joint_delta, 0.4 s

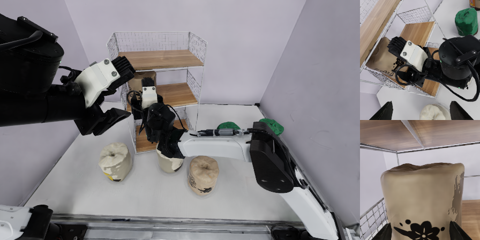R joints 65 138 112 42 43 -5, 378 144 307, 91 35 20, 38 -92 -11, 64. L joints -74 71 95 -65 -37 8, 187 151 400, 76 -39 -51, -64 -58 -51, 65. Camera -87 6 590, 76 0 -66, 2 -100 2

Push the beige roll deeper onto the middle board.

R494519537474500487501 L498500500500500500501
